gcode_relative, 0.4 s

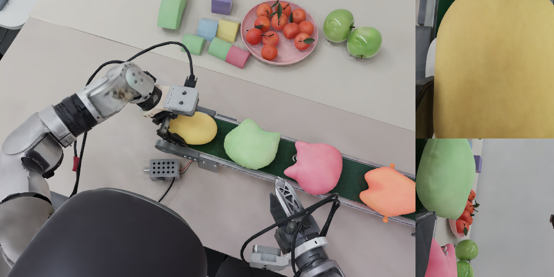R 225 -123 162, 73 64 -22, 17 14 98, 69. L 310 75 88, 3 -62 -79, -100 -8 3, 67. Camera 73 -52 733, 33 12 -94, 34 -94 0

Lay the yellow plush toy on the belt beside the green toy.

T1 G91 G1 X0.0 Y0.0 Z0.0 A0.0 B0.0 C0.0 S70.1
T2 G91 G1 X-0.2 Y0.3 Z-0.1 A0.0 B0.0 C0.0 S56.1
